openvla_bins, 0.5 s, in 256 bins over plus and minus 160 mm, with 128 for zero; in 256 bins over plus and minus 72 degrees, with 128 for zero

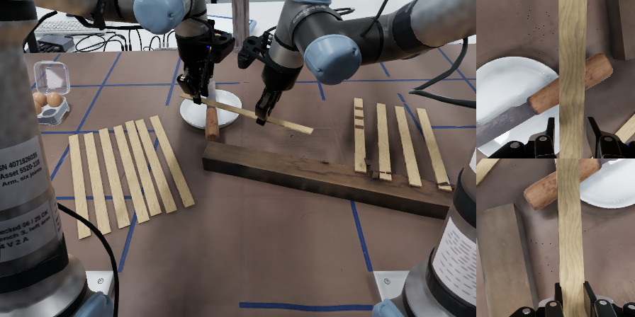R 61 -100 786, -21 60 78, 45 -64 62, 24. L -96 -162 840, 3 70 71, -45 65 -61, 33. Camera 601, -3 -70 -71

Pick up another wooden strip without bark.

129 127 126 128 128 128 135 128 128 128 128 128 128 0
